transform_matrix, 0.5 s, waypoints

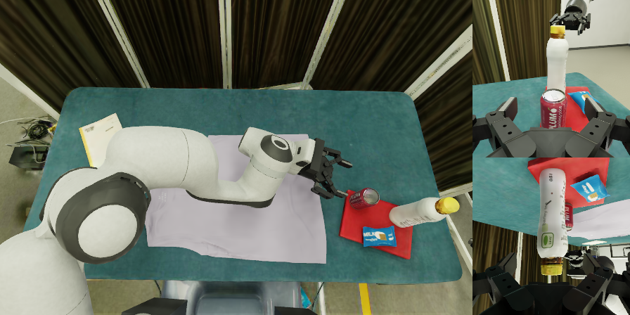R 350 -614 210, 52 72 -46, -81 59 0, 85. L 471 -315 158, -22 -94 -25, -97 23 -1, 85. Camera 231 -1 868, 38 2 -93, 7 -100 1
right matrix: -0.271 -0.810 0.520 0.350 -0.369 0.586 0.721 -0.614 -0.889 0.003 -0.458 0.210; gripper: 0.085
left matrix: -0.062 -0.973 -0.224 0.471 -0.237 0.232 -0.943 -0.315 0.969 -0.005 -0.245 0.158; gripper: 0.085

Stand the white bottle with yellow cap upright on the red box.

right matrix: -0.272 -0.810 0.520 0.350 -0.369 0.586 0.721 -0.614 -0.889 0.004 -0.458 0.211
left matrix: -0.055 -0.972 -0.227 0.469 -0.240 0.234 -0.942 -0.313 0.969 0.003 -0.247 0.158
